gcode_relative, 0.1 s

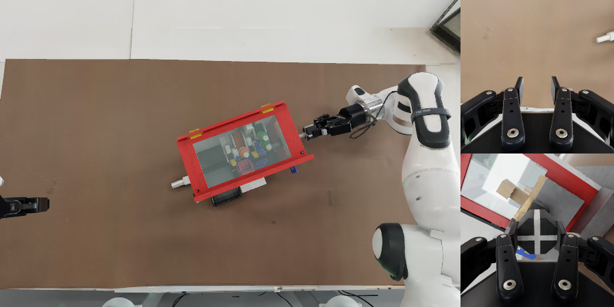R 634 -254 115, -35 94 -1, 48 16 -86, 45. L 420 419 344, 0 1 -100, 7 -100 -1, 40. Camera 451 20 890, 14 -2 -99, 0 -100 2

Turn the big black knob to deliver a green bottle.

T1 G91 G1 X1.1 Y-2.4 Z0.0 A0.0 B0.0 C0.0 S4.8
